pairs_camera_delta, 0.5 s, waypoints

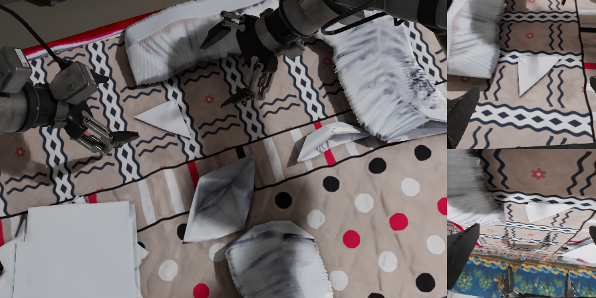R -19 -109 1060, -67 42 61, 31 91 -28, 100. L -147 -60 1023, 62 -3 78, 47 81 -35, 100. Camera 998, 0 -39 -92

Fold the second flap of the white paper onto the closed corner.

done
